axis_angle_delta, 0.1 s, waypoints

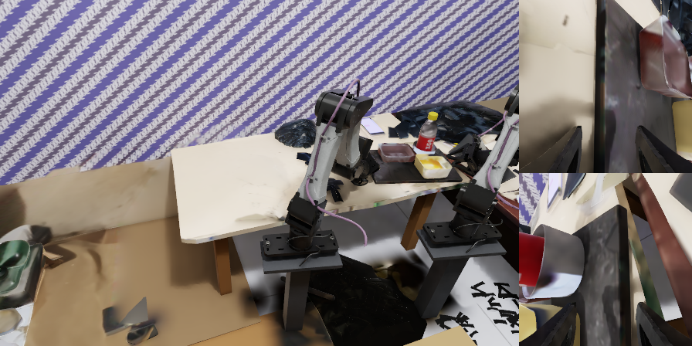R 332 -385 28, 68 54 -50, -3 -65 -76, 41. L 308 -69 28, 59 -61 -52, -3 -66 75, 38. Camera -645 403 782, 79 -8 -61, -10 -100 0

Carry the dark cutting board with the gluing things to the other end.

right position: -3.2 1.2 -0.6; rotation: 0.64 0.77 -0.04 10.0; gripper: 4.2
left position: 0.6 2.7 2.8; rotation: 0.23 -0.45 0.87 7.3; gripper: 3.9
